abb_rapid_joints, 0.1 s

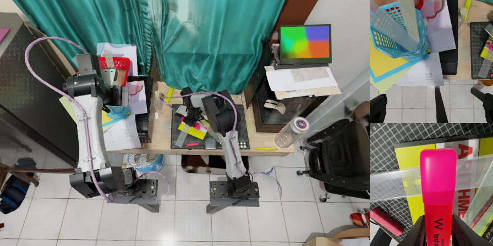R joints 26 133 82 -38 -1 -35, 364 -34 74, 2 3 -100, 88 -47 0, 22. L joints 14 74 90 -78 5 11, 274 271 436, 46 2 -89, 2 -100 -1, 90. Camera -154 3 1081, 46 0 -89, 2 -100 1
T_ROB_R: MoveAbsJ [26.4,133.0,82.3,-37.5,-1.4,-35.3], vmax, fine, tool0;
T_ROB_R: g_MoveTo 22.2;
T_ROB_L: MoveAbsJ [13.6,74.0,89.6,-78.5,5.4,11.4], vmax, fine, tool0;
T_ROB_L: g_MoveTo 89.6;

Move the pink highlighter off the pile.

T_ROB_R: MoveAbsJ [26.7,134.1,83.4,-38.2,-1.3,-32.7], vmax, fine, tool0;
T_ROB_R: g_MoveTo 16.4;
